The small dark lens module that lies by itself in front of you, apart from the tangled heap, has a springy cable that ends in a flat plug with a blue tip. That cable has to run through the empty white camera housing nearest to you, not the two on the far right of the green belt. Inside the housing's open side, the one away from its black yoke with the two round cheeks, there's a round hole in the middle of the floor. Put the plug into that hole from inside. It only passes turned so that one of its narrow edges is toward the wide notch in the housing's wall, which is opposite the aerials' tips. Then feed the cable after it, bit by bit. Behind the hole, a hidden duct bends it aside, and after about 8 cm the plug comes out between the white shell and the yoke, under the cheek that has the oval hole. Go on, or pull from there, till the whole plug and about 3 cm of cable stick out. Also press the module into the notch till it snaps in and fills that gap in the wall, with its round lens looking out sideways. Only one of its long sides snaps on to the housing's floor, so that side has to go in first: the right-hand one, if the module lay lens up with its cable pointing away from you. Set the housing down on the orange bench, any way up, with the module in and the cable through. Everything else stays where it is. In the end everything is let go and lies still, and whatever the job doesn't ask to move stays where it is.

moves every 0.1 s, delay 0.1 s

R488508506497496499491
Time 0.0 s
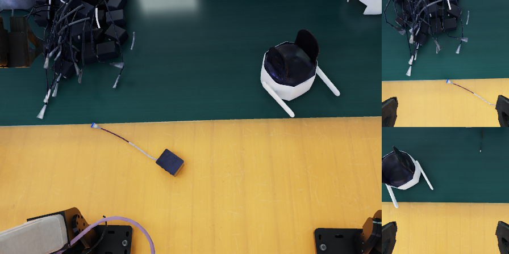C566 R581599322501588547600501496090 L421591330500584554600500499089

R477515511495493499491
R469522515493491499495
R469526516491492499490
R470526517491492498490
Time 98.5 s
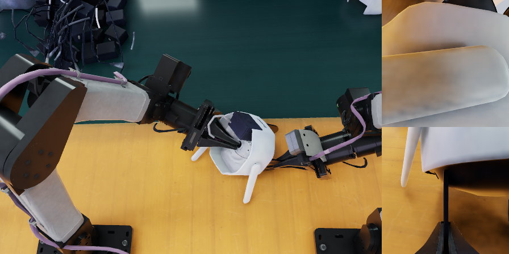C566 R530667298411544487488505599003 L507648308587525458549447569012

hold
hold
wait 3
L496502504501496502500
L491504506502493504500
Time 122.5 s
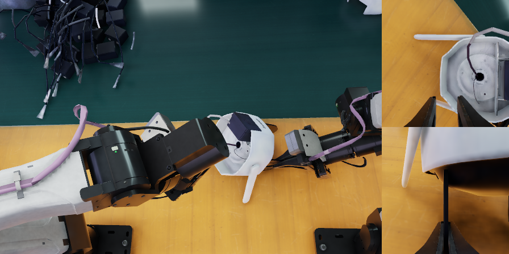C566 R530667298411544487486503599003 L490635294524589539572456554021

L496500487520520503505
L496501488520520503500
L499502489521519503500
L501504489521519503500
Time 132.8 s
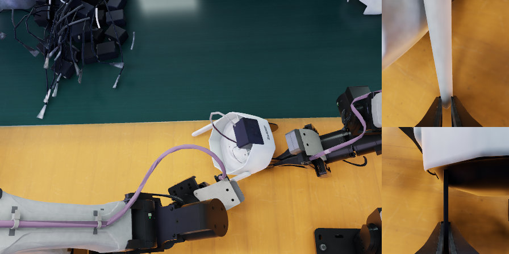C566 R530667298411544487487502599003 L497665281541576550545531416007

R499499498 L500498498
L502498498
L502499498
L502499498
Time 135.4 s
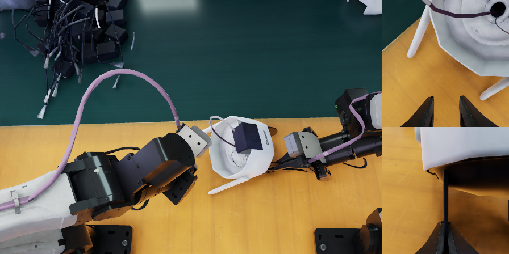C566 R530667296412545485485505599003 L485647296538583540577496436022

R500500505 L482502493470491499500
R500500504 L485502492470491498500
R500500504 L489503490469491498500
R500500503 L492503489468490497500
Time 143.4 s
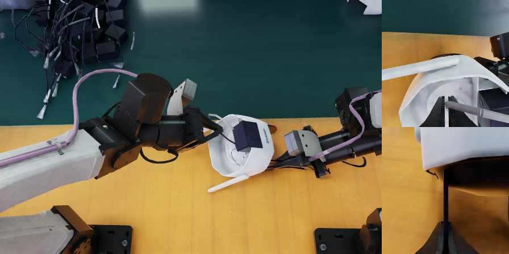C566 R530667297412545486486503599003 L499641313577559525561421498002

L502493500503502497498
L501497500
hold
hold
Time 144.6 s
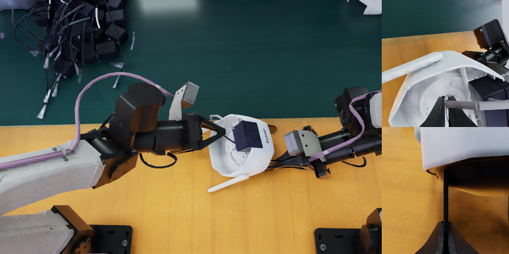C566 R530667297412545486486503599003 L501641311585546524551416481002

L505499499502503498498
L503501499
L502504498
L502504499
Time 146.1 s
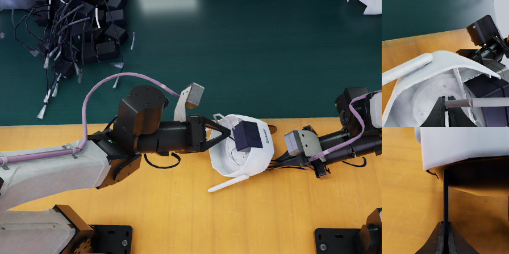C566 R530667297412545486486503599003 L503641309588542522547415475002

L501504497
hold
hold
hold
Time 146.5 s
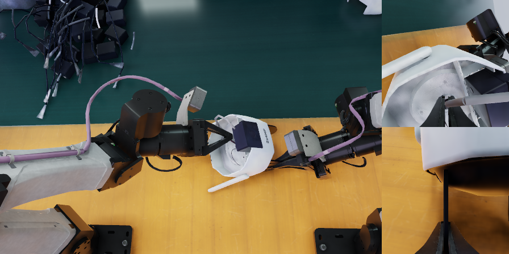C566 R530667297412545486486503599003 L504642309588542521547415475002

hold
hold
hold
hold
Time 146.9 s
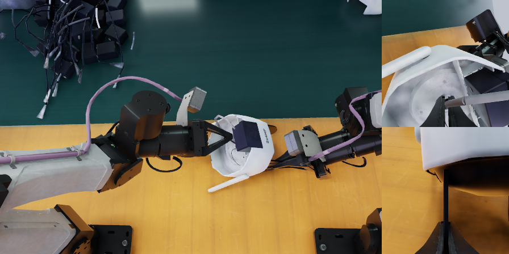C566 R530667297412545486486503599003 L503642309588541522546415474002

hold
hold
hold
hold
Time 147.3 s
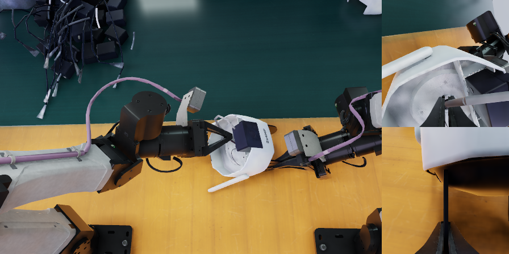C566 R530667297412545486486503599003 L503642309588542523547415475002

L503501498
L505503496501501500499
L506504495501502499499
L506505495
L506504495501502499499
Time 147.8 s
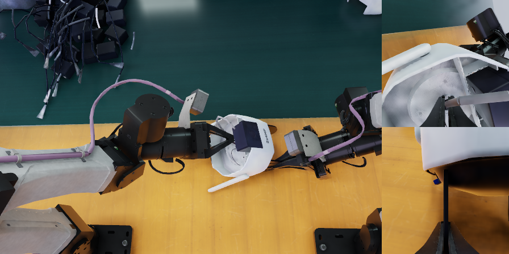C566 R530667297412545486486503599003 L505643308588542522546415474002

L507503495501503498499
L505502496
L504501497
L502499497
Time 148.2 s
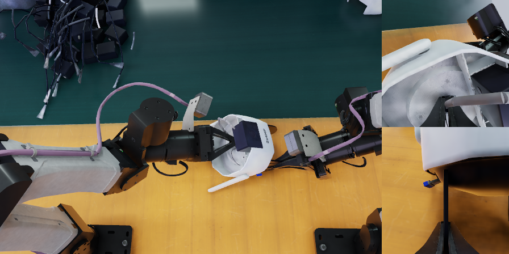C566 R530667297412545486486503599003 L506644307589541522545415473002

L502499498
L501499498
L501499498
L501499498
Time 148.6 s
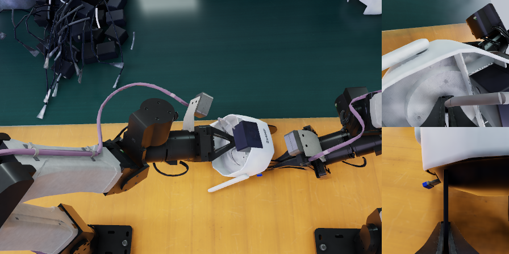C566 R530667297412545486486503599003 L506644307589540522545415473002

L501499498
L501499498
L501499498
L501500498
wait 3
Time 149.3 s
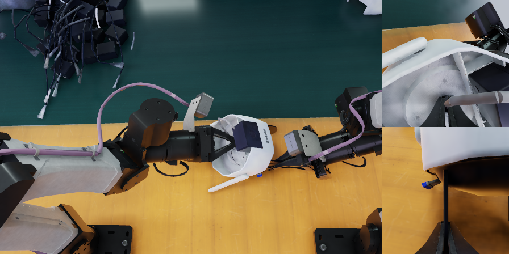C566 R530667297412545486486503599003 L507644306589540521544415472002

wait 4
L500500500500500501514
L500500500500500501513
L500500500500500500510
L499500503
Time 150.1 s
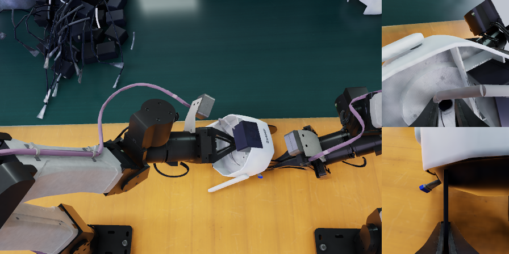C566 R530667297412545486486503599003 L507644305590540519544415472014

L499500503
L499500503
L497500505499496508500
L495501507498493515500
L494499509498491520508
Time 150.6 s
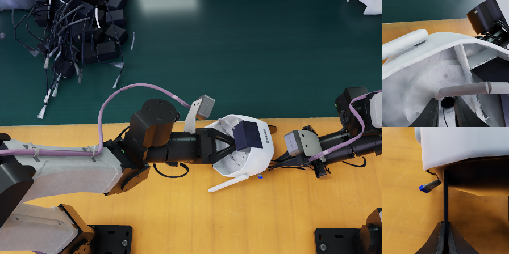C566 R530667297412545486486504599003 L507644306587544520548416475014

L493501509498491523508
L487505511498493522506
L483505514500495520500
L481500517501498513496
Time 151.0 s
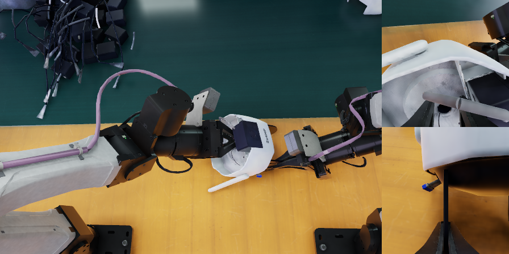C566 R530667297412545486486504599003 L507643308577560521563425480023

L482496517501499509495
L483495515501500506500
L489494508501502503500
L494493504501503501481
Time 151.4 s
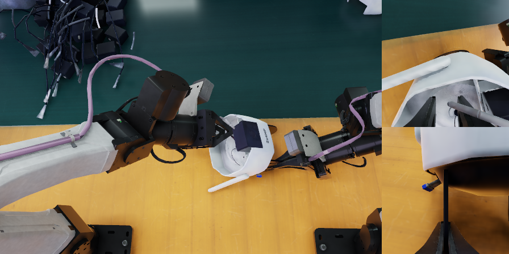C566 R530667297412545486486504599003 L503644313572565522569430481019

L497493502502502500481
L499493503502501500495
L498493504
L498493504
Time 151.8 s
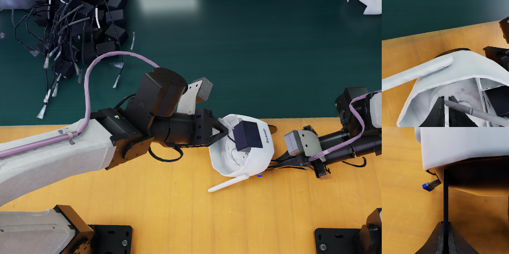C566 R530667297412545486486504599003 L503644312573566520569430480003

L498493504
L497491502501493499498
L496490500499487498498
L495491497497482498498
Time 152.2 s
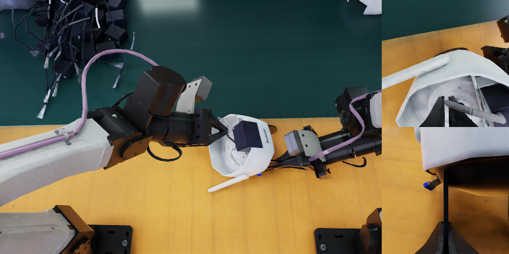C566 R530667297412545486486504599003 L502640313573564523568429481003

L494496494495479498498
L495502497495483499498
L496504500496488499498
L497505503497492500498
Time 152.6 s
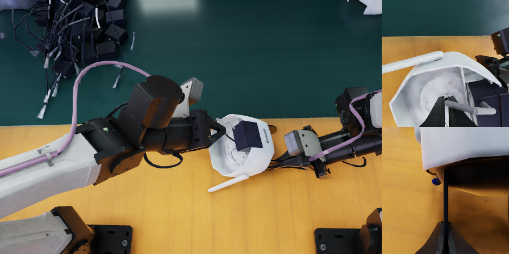C566 R530667297412545486486504599003 L501638311570564531569428493003

L498505501498495500498
L499505500499497500498
L499505499
L499504499
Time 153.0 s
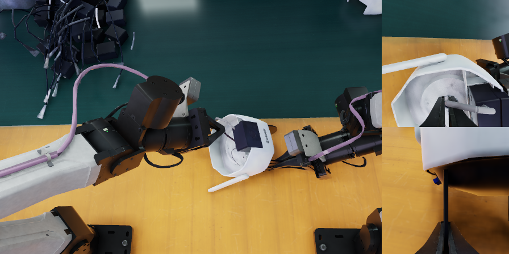C566 R530667297412545486486504599003 L500639312569565533569428496003

L500503499
hold
hold
hold
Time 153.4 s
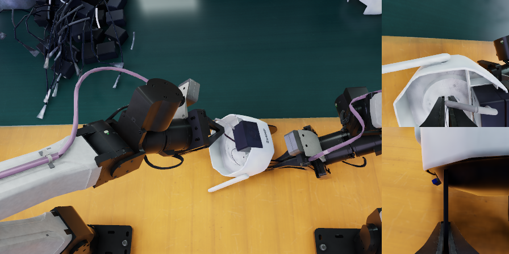C566 R530667297412545486486504599003 L500639312569565533569428497003

hold
L504503497
L507506494
L510509492
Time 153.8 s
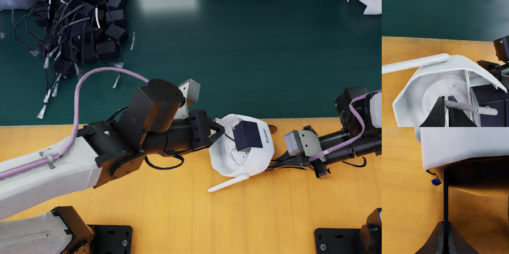C566 R530667297412545486486504599003 L501639311569564534569428496003

L511511493
L510511494
L509509496
L508508496
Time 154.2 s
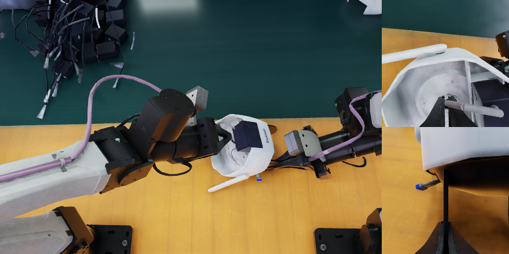C566 R530667297412545486486504599003 L504642309569564534570428496002

L507507496
L507507495
L507508495
L506507496
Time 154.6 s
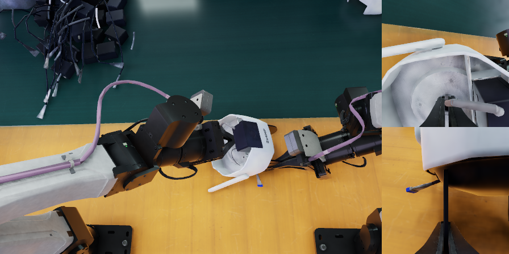C566 R530667297412545486486504599003 L506643307569564535569428496002

L504506497
L502505498
L501504497
L501504497
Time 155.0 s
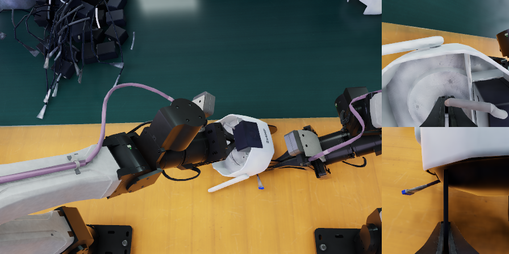C566 R530667297412545486486504599003 L507644307568564535569428496002

L501504497
L501504497
L501503497
L500503498
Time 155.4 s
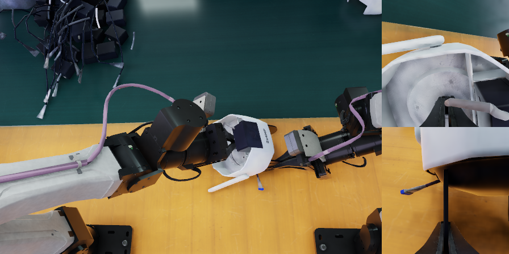C566 R530667297412545486486503599003 L507644307568564535569428496002

L500502498
L500502498
L500501498
L500501498
L499501498
L499501498
hold
L499501498
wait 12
L500500500500500500514
L500500500500500500513
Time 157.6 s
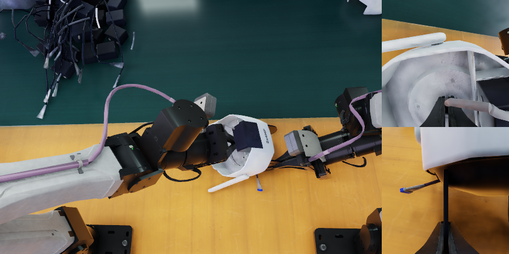C566 R530667297412545486485503599003 L507645307568565533570428496005

L500500501500499500510
L501496506502497499500
L501495508503497498500
L501495508503497498500
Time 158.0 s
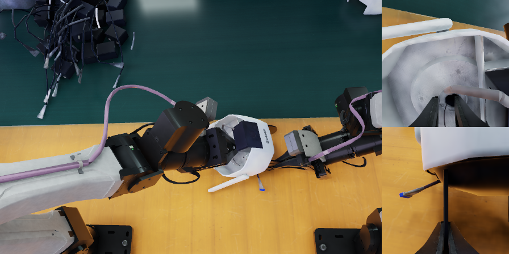C566 R530667297412545486485503599003 L507646305568566530570429497014

L498494512506503499507
L494493516509508501507
L491492518512514503500
L492490516514519504500
L494484515515522504495
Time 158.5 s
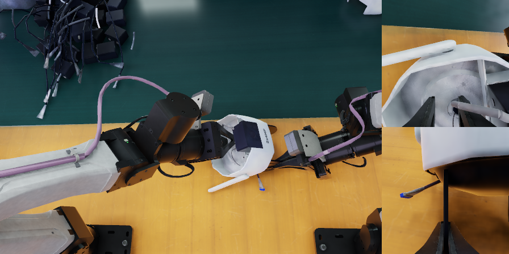C566 R530667297412545486486504599003 L504646309569566530572431486020

L494480515517523504495
L497484509513518503481
L500489503508512502484
L501493501505507501500
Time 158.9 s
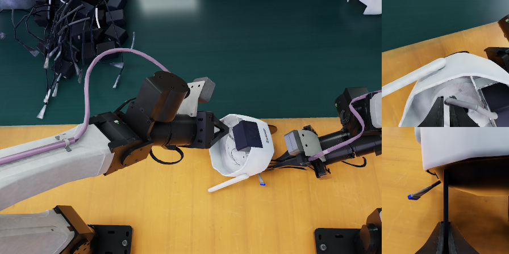C566 R530667297412545486486504599003 L503642312571565526570437467003

L501493502503504500500
L501492503502503499500
L501492503
L501492502499497498497
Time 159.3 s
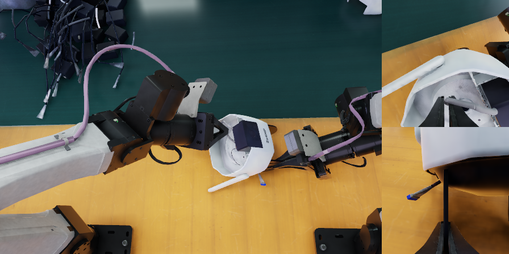C566 R530667297412545486486504599003 L503642312571566524570438465003

L501492501496491496497
L500492499493486495497
L498494499491483495498
L498498497490482496498
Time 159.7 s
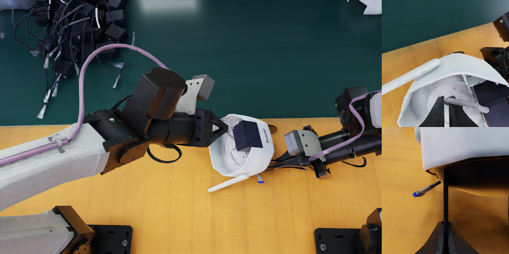C566 R530667297412545486486504599003 L502639312571564528570434472003

L497501497489481496498
L497502499492485497498
L497503500495489498498
L498503502497493498498
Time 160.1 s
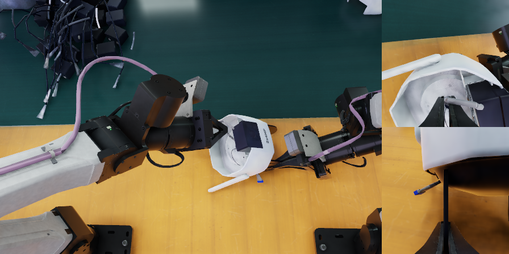C566 R530667297412545486486503599003 L502638311570565531571431486003

L499503501498495499498
L499502501499496499498
L499502501500496499498
L499502501
